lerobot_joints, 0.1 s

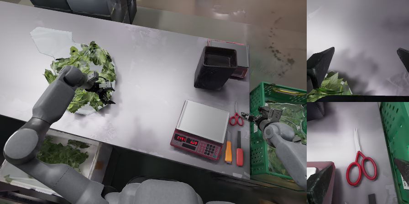R joints -66 -39 14 105 134 -23 10, 529 -483 163, 61 -6 -79, -10 -99 0, 88. L joints -74 -37 115 -74 -64 11 71, 539 328 181, 14 -48 -86, -96 -27 -1, 88. Camera 103 37 1076, 43 5 -90, 12 -99 0
{"right_j1.pos": -66.0, "right_j2.pos": -38.9, "right_j3.pos": 13.7, "right_j4.pos": 105.2, "right_j5.pos": 134.3, "right_j6.pos": -22.6, "right_j7.pos": 9.5, "right_grip.pos": 100, "left_j1.pos": -73.5, "left_j2.pos": -37.2, "left_j3.pos": 115.0, "left_j4.pos": -73.8, "left_j5.pos": -63.7, "left_j6.pos": 10.6, "left_j7.pos": 70.7, "left_grip.pos": 99}

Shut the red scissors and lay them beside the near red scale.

{"right_j1.pos": -66.1, "right_j2.pos": -38.9, "right_j3.pos": 13.5, "right_j4.pos": 105.4, "right_j5.pos": 134.2, "right_j6.pos": -22.5, "right_j7.pos": 9.6, "right_grip.pos": 100, "left_j1.pos": -73.5, "left_j2.pos": -37.2, "left_j3.pos": 115.0, "left_j4.pos": -73.8, "left_j5.pos": -63.7, "left_j6.pos": 10.6, "left_j7.pos": 70.7, "left_grip.pos": 100}
